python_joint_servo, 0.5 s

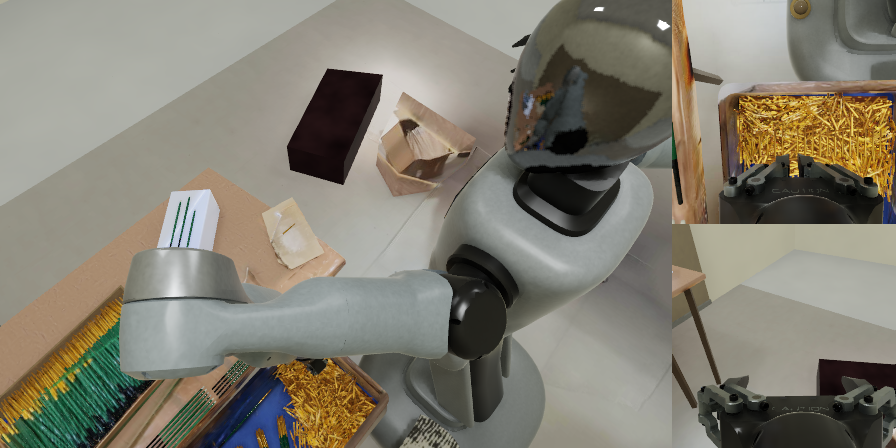R joints -124 38 108 93 43 -21 -73, 304 -559 412, 71 40 -57, 50 -87 1, 101. L joints 104 44 -13 -134 -46 21 0, 179 326 151, 0 0 -100, -100 0 0, 11. Camera -23 452 1163, 36 -37 -86, -72 -69 0
right.servo_j([-2.167, 0.656, 1.885, 1.630, 0.748, -0.358, -1.279])
right.gripper.move(0.101)
left.servo_j([1.813, 0.760, -0.235, -2.345, -0.796, 0.373, 0.007])
left.gripper.move(0.011)

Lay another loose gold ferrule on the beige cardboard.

left.servo_j([2.049, 0.682, -0.344, -2.255, -0.755, 0.415, -0.075])
left.gripper.move(0.010)
